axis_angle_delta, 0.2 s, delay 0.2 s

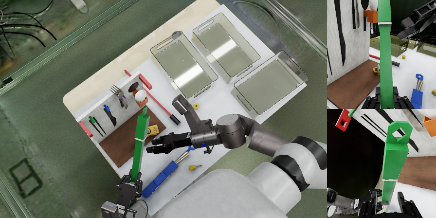R 281 -68 203, 50 73 -46, 31 -65 -70, 41. L 262 32 102, 49 -87 -9, -86 -50 13, 23. Camera 109 34 1206, 23 -20 -95, -64 -77 0

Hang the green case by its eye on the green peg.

right position: 0.3 0.4 -0.1; rotation: 0.51 -0.37 -0.77 0.2; gripper: 4.2
left position: 0.2 0.2 0.1; rotation: -0.45 -0.37 0.81 0.9; gripper: 0.0
